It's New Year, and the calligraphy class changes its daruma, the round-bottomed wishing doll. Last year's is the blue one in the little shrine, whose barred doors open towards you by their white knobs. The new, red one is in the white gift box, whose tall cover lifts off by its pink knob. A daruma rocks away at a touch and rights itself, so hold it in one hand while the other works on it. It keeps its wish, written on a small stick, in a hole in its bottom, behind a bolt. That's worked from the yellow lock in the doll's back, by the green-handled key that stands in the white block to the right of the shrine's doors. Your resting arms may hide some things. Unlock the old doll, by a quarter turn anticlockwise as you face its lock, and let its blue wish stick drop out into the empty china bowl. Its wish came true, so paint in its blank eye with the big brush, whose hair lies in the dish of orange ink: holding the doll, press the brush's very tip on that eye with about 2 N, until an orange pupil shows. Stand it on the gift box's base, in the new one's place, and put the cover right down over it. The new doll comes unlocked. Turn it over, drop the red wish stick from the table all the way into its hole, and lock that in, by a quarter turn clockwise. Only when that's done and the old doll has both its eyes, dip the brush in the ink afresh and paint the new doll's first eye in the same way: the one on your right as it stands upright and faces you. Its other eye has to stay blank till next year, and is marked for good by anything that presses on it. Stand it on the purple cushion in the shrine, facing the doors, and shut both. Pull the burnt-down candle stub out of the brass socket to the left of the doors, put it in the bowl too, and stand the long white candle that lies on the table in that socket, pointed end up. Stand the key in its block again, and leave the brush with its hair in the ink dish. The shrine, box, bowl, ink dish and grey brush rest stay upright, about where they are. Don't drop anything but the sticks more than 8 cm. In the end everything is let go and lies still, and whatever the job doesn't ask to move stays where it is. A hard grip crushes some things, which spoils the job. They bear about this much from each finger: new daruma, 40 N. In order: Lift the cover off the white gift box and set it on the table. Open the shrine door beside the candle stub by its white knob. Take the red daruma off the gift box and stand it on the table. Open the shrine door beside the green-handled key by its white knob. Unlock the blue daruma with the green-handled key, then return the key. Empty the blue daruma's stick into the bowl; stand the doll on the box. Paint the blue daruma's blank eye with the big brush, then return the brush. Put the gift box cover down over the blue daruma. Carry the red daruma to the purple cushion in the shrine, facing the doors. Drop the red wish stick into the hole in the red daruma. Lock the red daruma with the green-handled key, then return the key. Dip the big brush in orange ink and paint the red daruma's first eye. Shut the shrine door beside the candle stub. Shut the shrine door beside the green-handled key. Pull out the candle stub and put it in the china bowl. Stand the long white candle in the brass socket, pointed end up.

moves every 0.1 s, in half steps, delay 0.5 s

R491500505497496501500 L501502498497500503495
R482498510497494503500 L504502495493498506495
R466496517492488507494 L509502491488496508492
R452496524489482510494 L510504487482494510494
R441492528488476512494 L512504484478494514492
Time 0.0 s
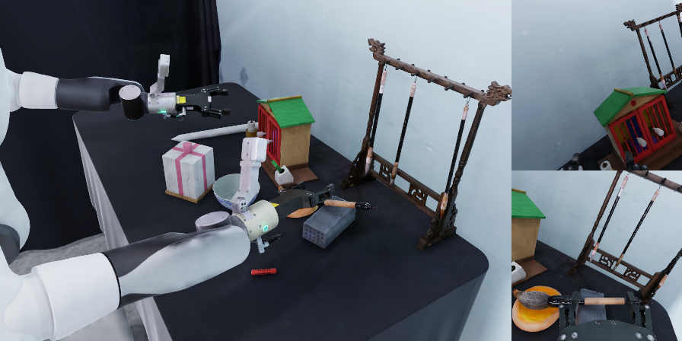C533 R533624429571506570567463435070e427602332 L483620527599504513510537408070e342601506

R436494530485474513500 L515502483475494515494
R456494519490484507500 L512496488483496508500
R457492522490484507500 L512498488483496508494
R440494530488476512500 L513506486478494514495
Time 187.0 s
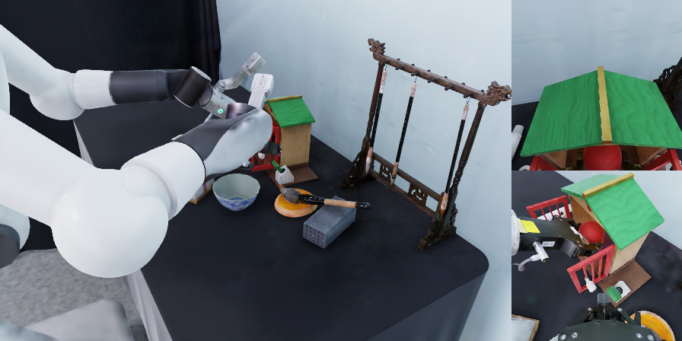C533 R507630476522561576596499473000e459579354 L514637509573562528535501406056e387595491

L501504498499500502508
hold
L501500498500500500514
L500502500500500500510
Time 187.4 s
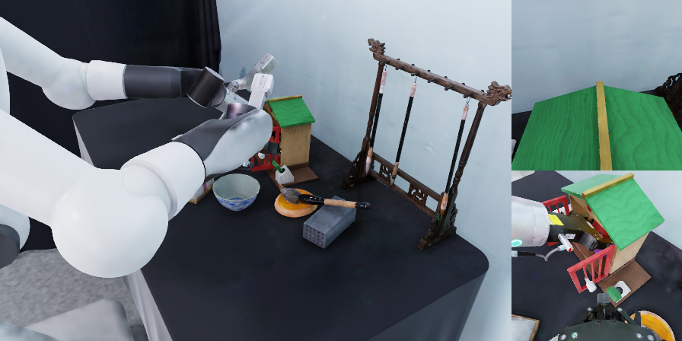C533 R507630476522561576596499473000e459579354 L521638511573562528535501406056e395589491

L498504499499500502506
hold
hold
hold
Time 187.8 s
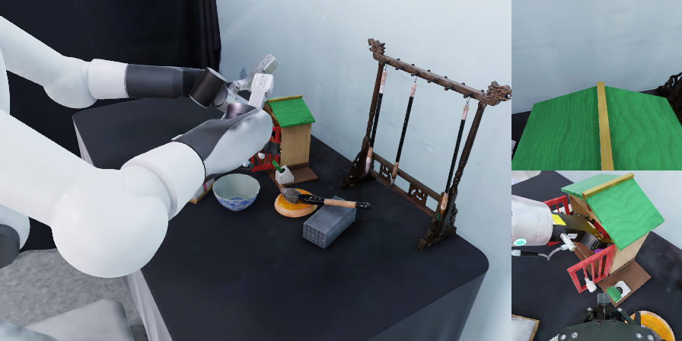C533 R507630476522561576596499473000e459579354 L522638511573562528535501406059e395588491

L494500499
L488498497
L472498494
L458498492
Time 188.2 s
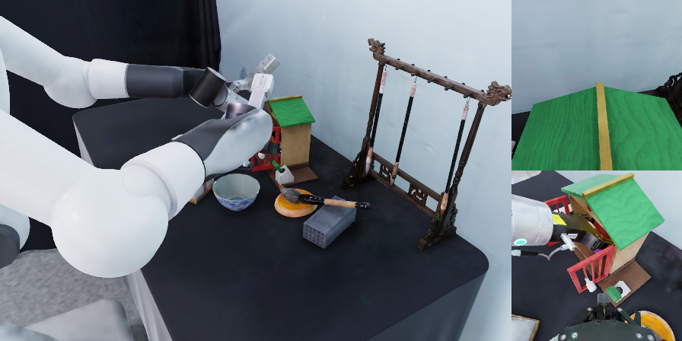C533 R507630476522561576596499473000e459579354 L522638511573562528535501406066e395589491

L442498487e442534526
L431498482e434536525
L442500487
L442500487
L433494487
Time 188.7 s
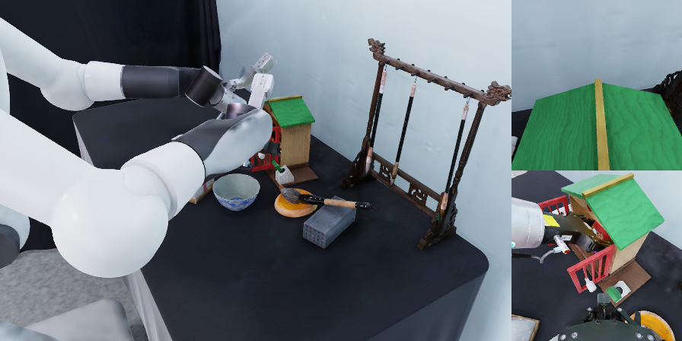C533 R507630476522561576596499473000e459579354 L517637509573563528535501406066e390592492

L430496485
L429494492500504500486
L427490497500508500486
L450496503500506500491
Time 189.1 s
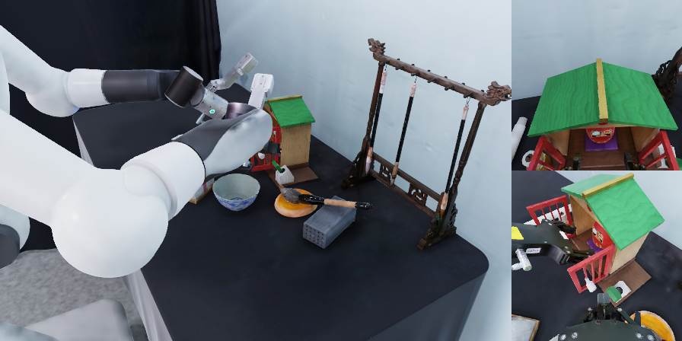C533 R507630476522561576596499473000e459579354 L505635506573562528535501406066e379598496

L465496515500510500483
L467490524500518500484
L470492546502524501474
L480496553502526501482
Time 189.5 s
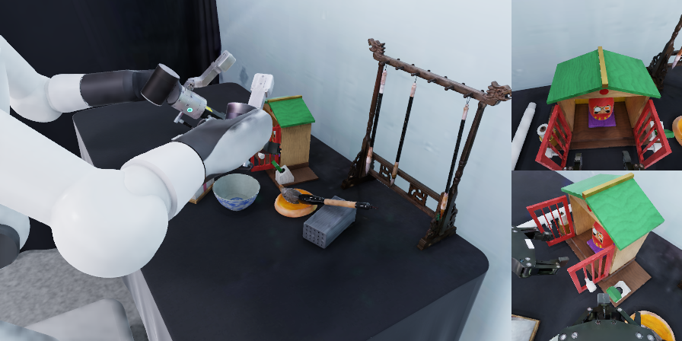C533 R507630476522561576596499473000e459579354 L491633503574562525532501405054e367602499

L487494562504526500476
L488494560504528502484
L488494560502528501483
L490494559503526499491
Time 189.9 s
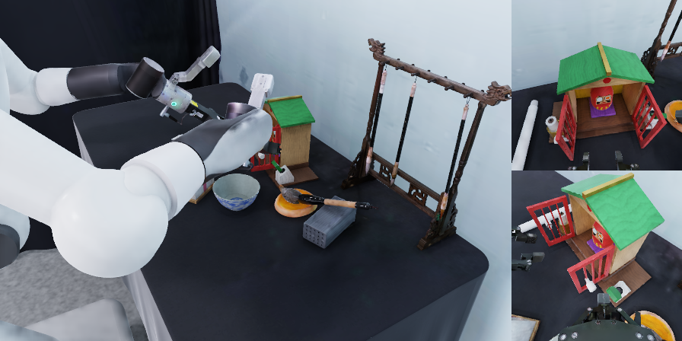C533 R507630476522561576596499473000e459579354 L486632505577562516521499402036e359599506

L495498553504528502500
L501496545502530501500
L513494539503532499500
L517498534503534499500
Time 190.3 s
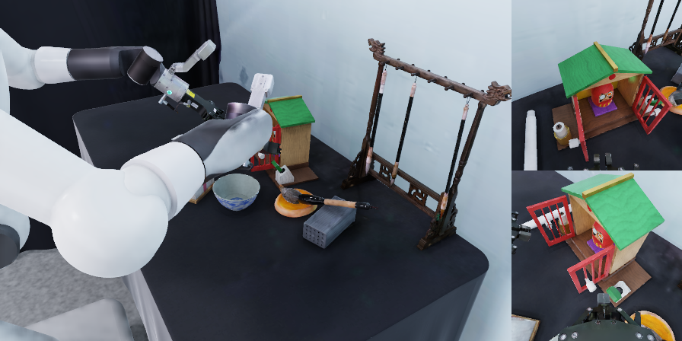C533 R507630476522561576596499473000e459579354 L483631514578562499499499400005e354589518

L512496521502518501500
L512496517500514500500
L514500509500524500500
L517500516502520501500
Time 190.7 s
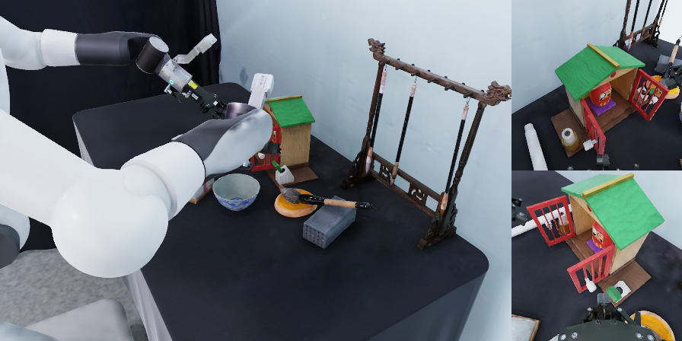C533 R507630476522561576596499473000e459579354 L483630522576562481476499403000e355580525

L513496510500510500500
L510498507500510500500
L507502508500516500500
L511500509500516500500
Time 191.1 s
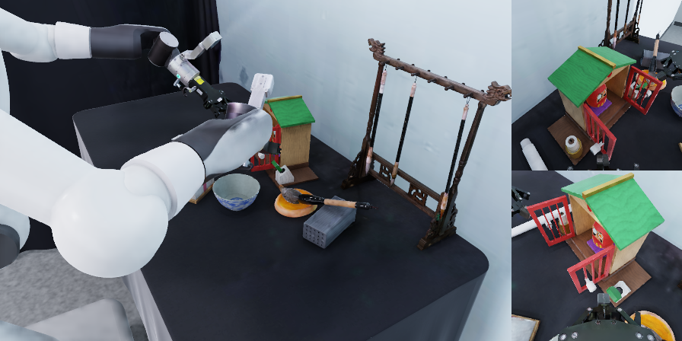C533 R507630476522561576596499473000e459579354 L485630526571562466457500410000e364575526

L511498509500512500500
L510498507501510498500
L506498505
hold
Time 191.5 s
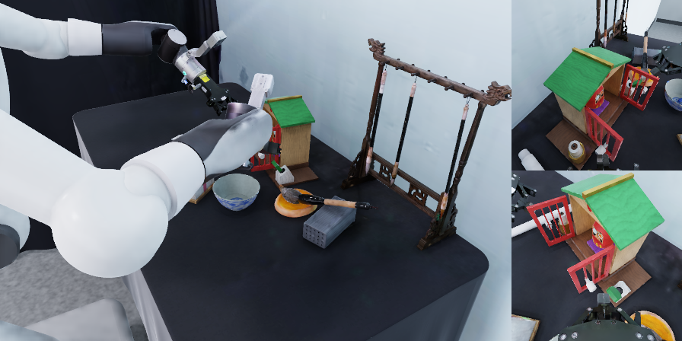C533 R507630476522561576596499473000e459579354 L487630528567562460449499414000e371573525

hold
hold
hold
L502502492
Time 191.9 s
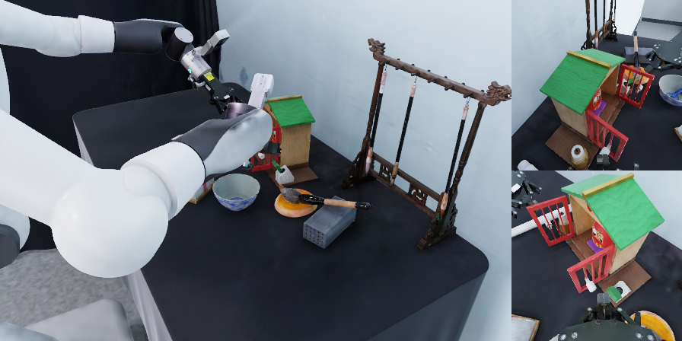C533 R507630476522561576596499473000e459579354 L489630529564561454442500419000e379571522

L502500486
L504502473499496502500
L505502469499490502500
L508502459500482500500
L507502457500476500500
L507504455498472499500
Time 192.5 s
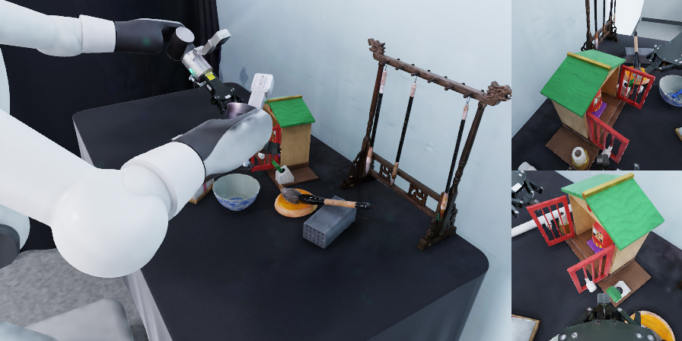C533 R507630476522561576596499473000e459579354 L490630528564561454441500419000e379571522

L513504458498466499500
L518504460499464502500
L524502463497464501500
L532498464498466499500
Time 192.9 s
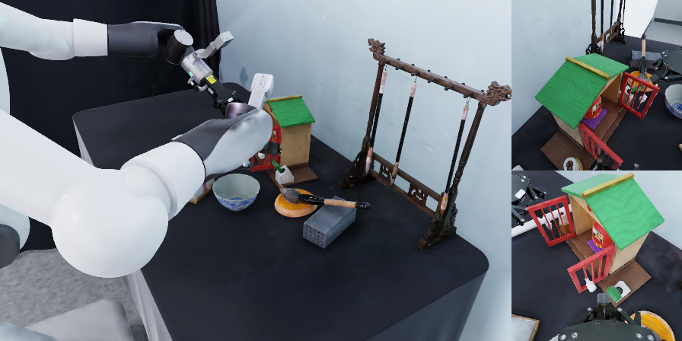C533 R507630476522561576596499473000e459579354 L492629522569562461451500413000e374574523

L534500469498466499500
L536500475496464498500
L539502478496466498500
L534502483498472499500
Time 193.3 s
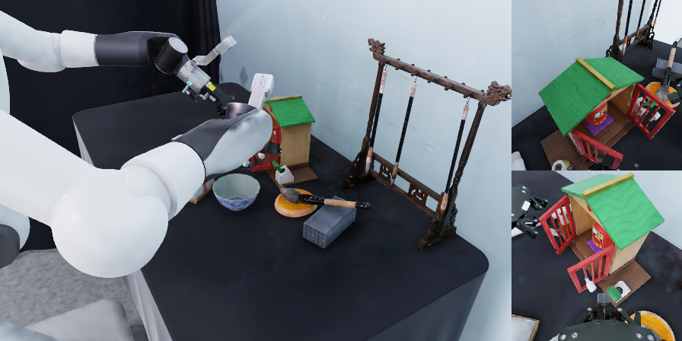C533 R507630476522561576596499473000e459579354 L497630515577562484479501402000e369583519

L532502488497474501500
L525502494497482501500
L518500495498488499500
R497502505 L512498503498492499500
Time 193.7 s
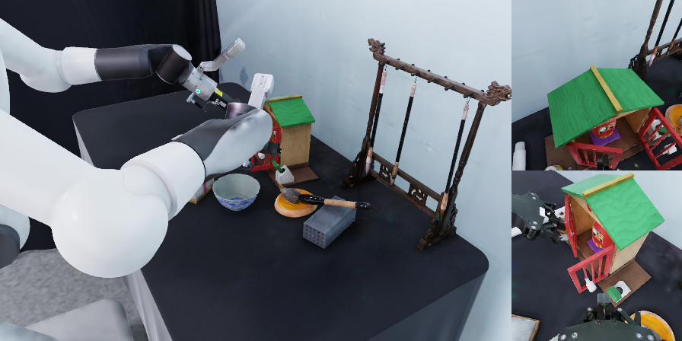C533 R507630476522561576596499473000e459579354 L504630512579562503503501400000e373590511

R496502509 L508498502
R491502520 L498498499
R487502529 L490498498
R480502544500506500500 L475500497500500500514
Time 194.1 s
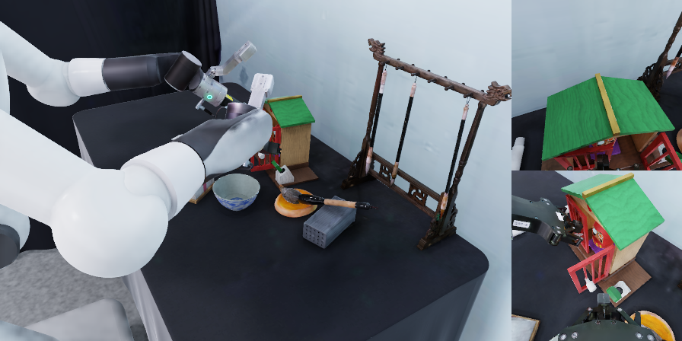C533 R507630476522561576596499473000e459579355 L509630511577562515519500402000e380594502

R478502552500512500500 L460506501500502500510
R477502560499518502500 L451508519499510502522
R483502561499524502500 L447512539500516504515
R489498557502526501500 L453510564503516503525
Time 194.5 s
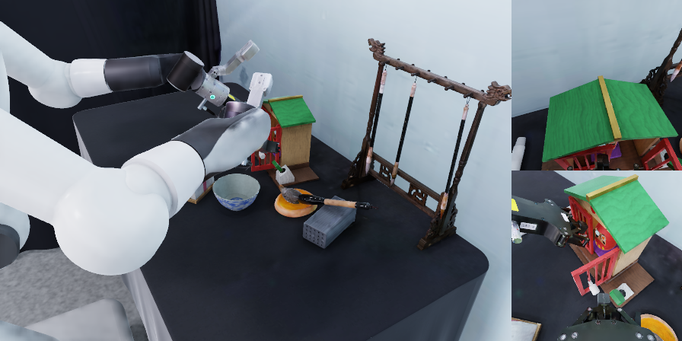C533 R506630478522561576596500473000e459580357 L510630510577562517521500402000e381594501

R496500547501524503500 L461512570501518503518
R500502542501522503500 L468510575503518503510
R509500542502524501500 L470508579503518503500
R514500542502526501500 L474506576503518503500
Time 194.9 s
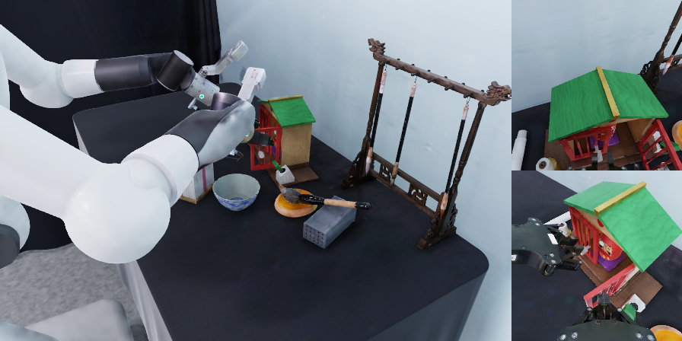C533 R504630490533562571591498459000e456584367 L502630513578562511514499401022e373594507

R508500530501518503500 L481504560504510502500
R508498526499514502500 L487502542502506501500
R522494523500518500500 L488504532499508502500
R518492524503514499500 L492502527
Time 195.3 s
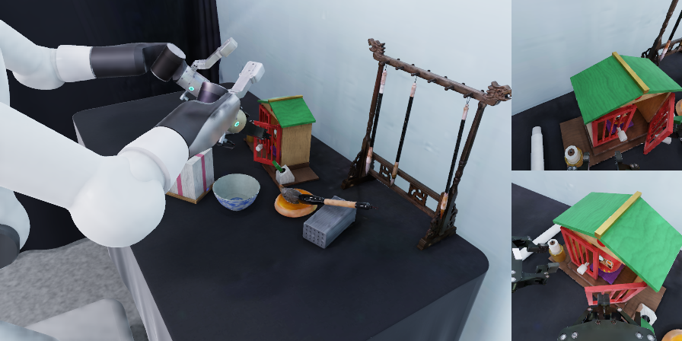C533 R505630497544562565583499445000e452587378 L496632523578563500501499400039e367588516

R514494517502508501500 L496500514
R512496508
R509494504
R502496501
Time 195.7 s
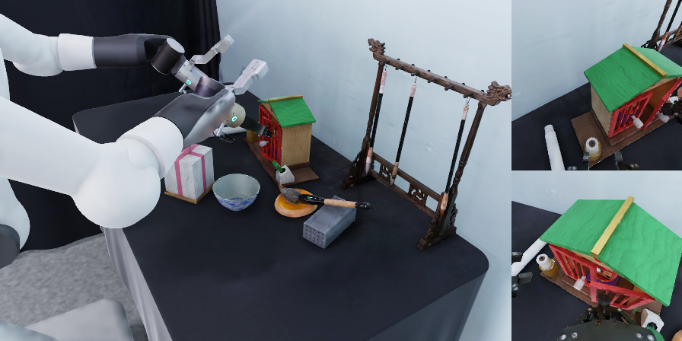C533 R509631503554562557573499432000e447587389 L492633533576564492491499400039e365582521

R498496499e511490494
R484496492e510500483
R477494483
R468498465502498496500
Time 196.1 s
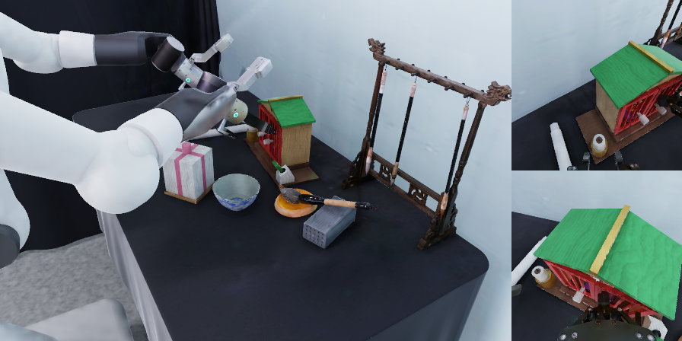C533 R510631505555562556571500430000e446585393 L492633535576564492491499400039e365581522

R468500446504498495500
R484500429507498494500
R495498425508496493500
R503496431508496493500
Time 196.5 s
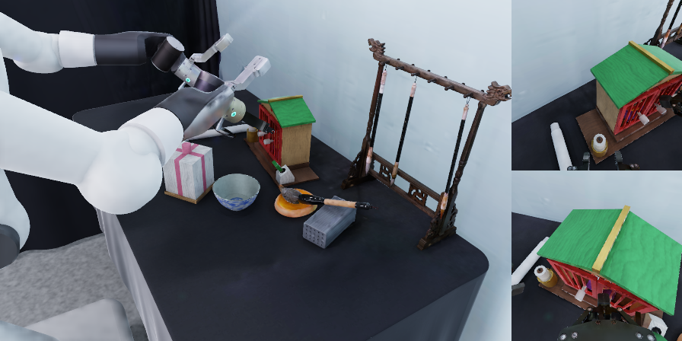C533 R508630504556562556571500429000e447586391 L492633535576564493491499400039e365581522

R505496432508496493500
R509494427508496493500
R512496422508496493500
R508498449504498495500
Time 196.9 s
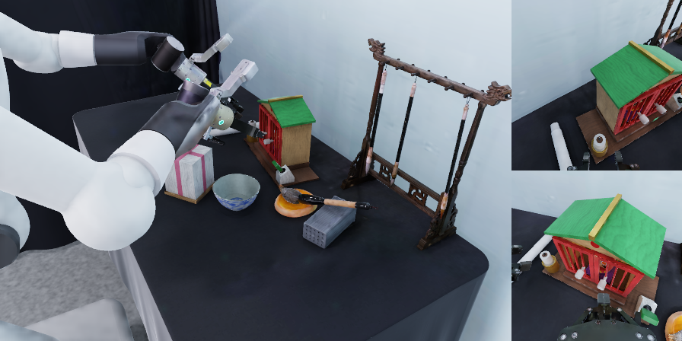C533 R503628492557556560573500431000e448592375 L492633535576564493491499400039e365581522

R506500448504498495500
R505490441508494493500
R514496421506496492500
R509498447504498495500
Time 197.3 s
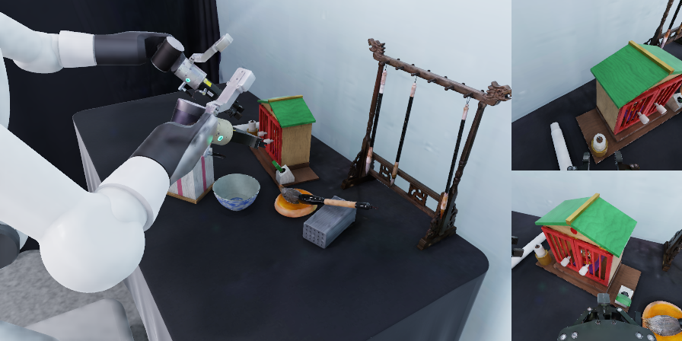C533 R504626479558548566575501434000e448593358 L492633535576564493491499400039e365581522

R506498448504498495500
R506492439508496493500
R512496422508496493500
R506500448504498495500
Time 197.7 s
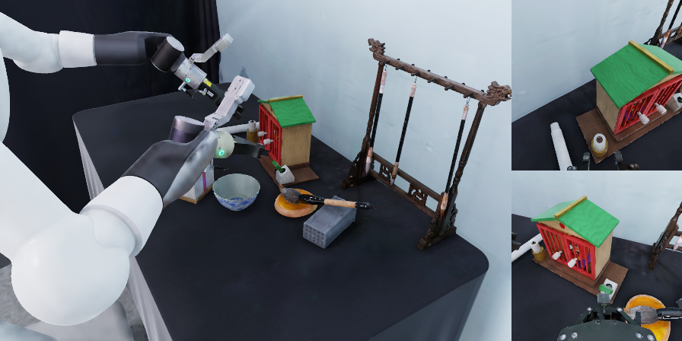C533 R506625469557543570577501436000e447592346 L492633535576564493491499400039e365581522

R508498449503498495500
R505490441508496493500
R512494426508498493500
R506502450504498495500
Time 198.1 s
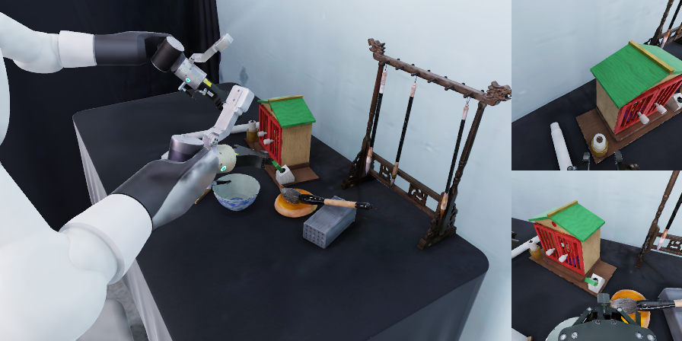C533 R507622456557535574579501439000e445588333 L492633535576564493491499400039e365581522

R506502459502498496500
R504496462504498495500
R507498461503498497500
R503500470501498498500
